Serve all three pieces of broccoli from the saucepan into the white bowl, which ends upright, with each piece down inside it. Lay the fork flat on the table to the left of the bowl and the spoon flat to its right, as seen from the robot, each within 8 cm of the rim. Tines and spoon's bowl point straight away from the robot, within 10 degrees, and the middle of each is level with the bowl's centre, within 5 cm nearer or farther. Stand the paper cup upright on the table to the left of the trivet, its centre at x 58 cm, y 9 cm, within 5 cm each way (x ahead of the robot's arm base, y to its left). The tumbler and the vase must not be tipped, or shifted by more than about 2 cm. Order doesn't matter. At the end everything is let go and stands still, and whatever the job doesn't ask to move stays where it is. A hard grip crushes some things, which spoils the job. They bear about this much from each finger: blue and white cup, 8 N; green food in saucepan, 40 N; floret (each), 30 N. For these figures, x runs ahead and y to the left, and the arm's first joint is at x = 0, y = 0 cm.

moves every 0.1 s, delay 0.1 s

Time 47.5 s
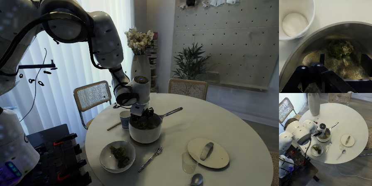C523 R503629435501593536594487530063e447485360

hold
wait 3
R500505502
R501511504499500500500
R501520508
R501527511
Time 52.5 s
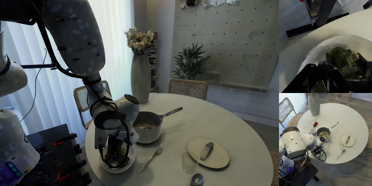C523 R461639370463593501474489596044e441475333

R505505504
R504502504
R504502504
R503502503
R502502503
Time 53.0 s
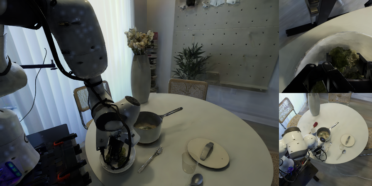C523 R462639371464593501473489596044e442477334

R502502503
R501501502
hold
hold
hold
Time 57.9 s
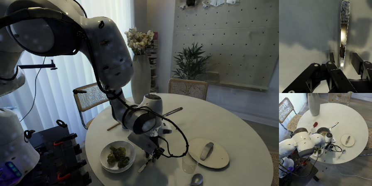C523 R514645378499600499425500566034e453491339

R501501501
hold
hold
R500501501500501500467
R500501501500501500467
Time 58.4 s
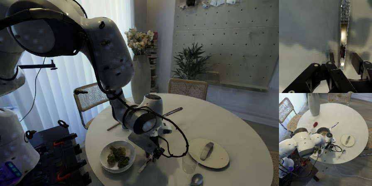C523 R514645378500600499425500567026e453491339

R500501500500500500469
R500500500500500500478
R500500500500500500488
R500500500500500500492
R500500500500500500492
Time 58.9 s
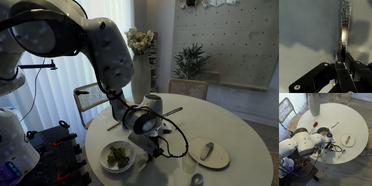C523 R514645378500600499426500567008e452490339

R500493500500500500492
R500486500
R500466500
R499446500
R494426499
R484414495499500503492
R466411498498501504492
R451414501497501504492
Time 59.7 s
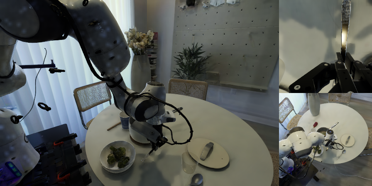C523 R518625382503600502427500569008e444480338

R428427509497503504492
R412439514496505504492
R398458516496507503492e419442533
R393473516495508503492e419450537
R395493515495509501492
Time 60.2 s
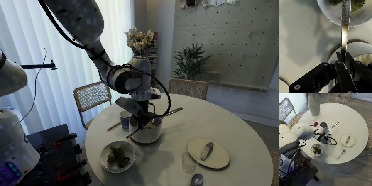C523 R491605395499600503433497574008e426462343

R400509516495510499492
R409527514496510499492
R417539514497509499492
R436546509498508499492
R450550507499506500492
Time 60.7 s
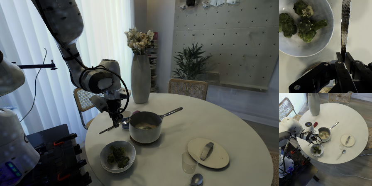C523 R461616404501600499440501580008e420460355

R465553505500505501492
R474555504500504502492
R485556502499503502492
R493557502
R499549502
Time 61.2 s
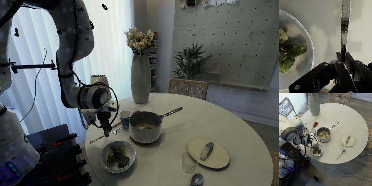C523 R452633405500600500444500583008e429468366

R501542501
R502529501
R503519501
R503509500
R502504500
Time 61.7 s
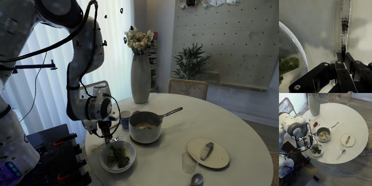C523 R452645405499600499444501583008e435478377

Re498500504
hold
hold
R498500499
R498500498
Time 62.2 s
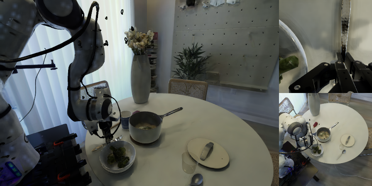C523 R452645406500600499444501583008e435478378

R499500497
R498499497
R498499498
R498499498
R498498499
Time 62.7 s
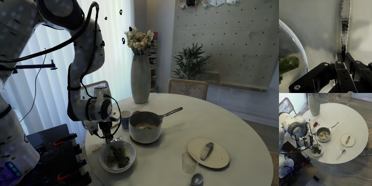C523 R452645405500600499444501583008e435479378

R499498500
hold
hold
hold
R500498500500500500514
R500498500500500500510
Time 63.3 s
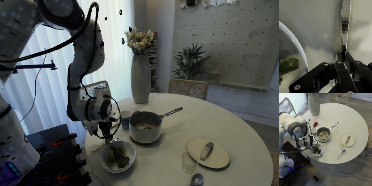C523 R452645405499600499444501583009e434479378

R500498500500500500510
hold
R500491500
R500484500
R502465497
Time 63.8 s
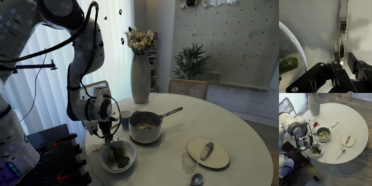C523 R452644406499600500444499583018e434476374

R504449493
R516436484
R526429474497500499500
R545443459496500499500
R558459448496500499500
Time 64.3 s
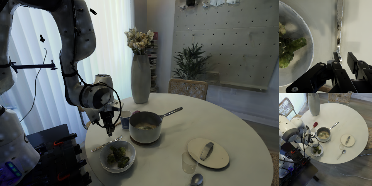C523 R459624404499600502445498583018e429465358

R568481444496500500500
R572497448
R578507454
R582513459499501503500
R584518460500501503514
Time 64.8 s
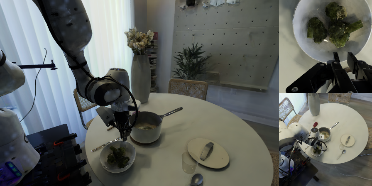C523 R485618381501600498445502584018e427463344

R586522460500501504514e547539480
R587524460500501504511e548543481
R588524460500501504500
R588524460499501503500
R589525458499501503500
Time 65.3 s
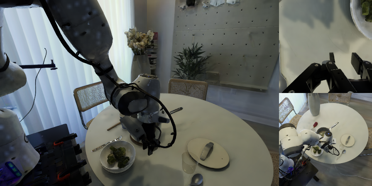C523 R514621363499600497446502584032e439473336

R588526457499502503500
R588526457500502504500
R579529462500502504500
R571531467500502503500
R551536478
